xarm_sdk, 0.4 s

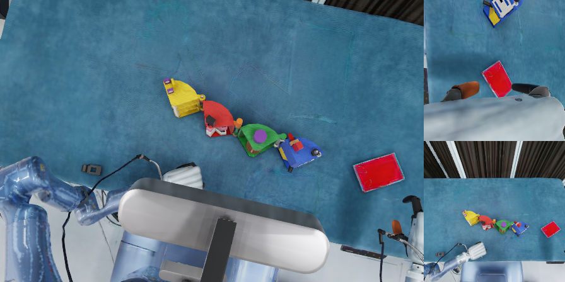R 314 -429 208, 45 28 -85, 89 -4 46, 47, tips 2 96 118, -9 135 136, -13 79 74, -29 85 66, -47 88 59. L 283 83 7, 7 3 -100, 34 -94 -1, 12, tips -3 104 108, 14 120 132, 23 76 92, 36 81 76, 55 87 71. Camera 216 -5 1103, 18 4 -98, 23 -97 0
right.set_servo_cartesian([314.3, -428.6, 207.9, 151.7, -15.7, 95.7])
right.set_gripper_position(388)
right.move_thumb(1.6, 96.4, 118.5)
right.move_index(-8.6, 135.2, 136.5)
right.move_middle(-12.9, 78.7, 73.8)
right.move_ring(-28.9, 84.6, 65.7)
right.move_little(-46.6, 87.7, 59.0)
left.set_servo_cartesian([282.8, 83.1, 6.9, -179.6, -4.2, 19.6])
left.set_gripper_position(101)
left.move_thumb(-3.1, 104.1, 107.8)
left.move_index(14.3, 119.5, 131.8)
left.move_middle(22.9, 76.0, 91.6)
left.move_ring(36.4, 81.4, 75.6)
left.move_little(54.8, 87.2, 71.4)

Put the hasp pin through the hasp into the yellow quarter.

right.set_servo_cartesian([317.0, -364.2, 222.1, 155.7, -17.7, 104.7])
right.set_gripper_position(248)
right.move_thumb(2.3, 99.4, 113.9)
right.move_index(-8.4, 126.8, 134.9)
right.move_little(-46.6, 87.7, 58.8)
left.set_servo_cartesian([285.3, 74.7, 51.1, -179.4, -10.2, 16.8])
left.set_gripper_position(0)
left.move_middle(22.8, 76.0, 91.5)
